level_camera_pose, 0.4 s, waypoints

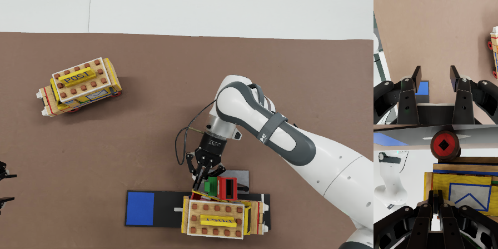R 48 762 -68, -35 27 -90, 94 4 -35, 9. L -400 586 -59, 0 100 0, 2 0 100, 48. Camera 878, 2 99 15, 100 -2 0
R512691233465527410594504465009 L400646235500600500502500600048

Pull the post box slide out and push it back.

R511691230483527405599503483000 L400647236500600500502500600049
